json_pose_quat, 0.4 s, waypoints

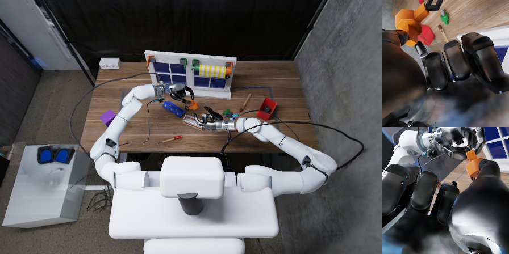R 457 -33 260, 81 58 4, 55 -80 24, 54, tips -28 -130 246, -26 -196 247, -5 -142 145, 20 -138 143, 37 -147 131. L 522 18 261, -46 -70 -54, 89 -36 -29, 14, tips -39 155 227, -40 179 226, -20 155 132, 0 156 130, 15 166 116. Camera -180 -10 1308, 46 2 -89, 2 -100 -2
{"right": {"position": [0.457, -0.033, 0.260], "rotation": [0.133, -0.629, -0.289, -0.709], "gripper": 0.054, "thumb": [-0.028, -0.130, 0.246], "index": [-0.026, -0.196, 0.247], "middle": [-0.005, -0.142, 0.145], "ring": [0.020, -0.138, 0.143], "little": [0.037, -0.147, 0.131]}, "left": {"position": [0.522, 0.018, 0.261], "rotation": [0.151, 0.687, 0.545, -0.456], "gripper": 0.014, "thumb": [-0.039, 0.155, 0.227], "index": [-0.040, 0.179, 0.226], "middle": [-0.020, 0.155, 0.132], "ring": [0.000, 0.156, 0.130], "little": [0.015, 0.166, 0.116]}}

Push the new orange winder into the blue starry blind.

{"right": {"position": [0.469, -0.025, 0.252], "rotation": [0.129, -0.629, -0.294, -0.708], "gripper": 0.056, "index": [-0.026, -0.195, 0.247], "ring": [0.021, -0.138, 0.143]}, "left": {"position": [0.523, 0.019, 0.269], "rotation": [0.157, 0.683, 0.539, -0.466], "gripper": 0.000, "index": [-0.040, 0.180, 0.226]}}
